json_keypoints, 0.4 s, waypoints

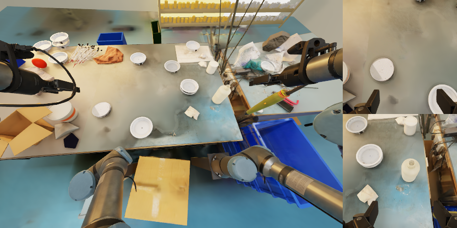R 370 -452 420, 48 -2 -88, -2 -100 1, 87. L 384 414 392, 43 -5 -90, 0 -100 5, 88. Camera 89 7 757, 40 -8 -91, -8 -100 5
{"right": {"points": [312.8, -449.4, 525.8, 371.4, -397.9, 419.9, 369.2, -505.4, 421.0]}, "left": {"points": [331.6, 420.0, 500.1, 383.4, 360.3, 395.0, 383.7, 467.7, 389.2]}}

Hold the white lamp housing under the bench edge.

{"left": {"points": [338.1, 307.4, 398.9, 363.4, 240.6, 288.5, 362.6, 347.4, 276.1]}}
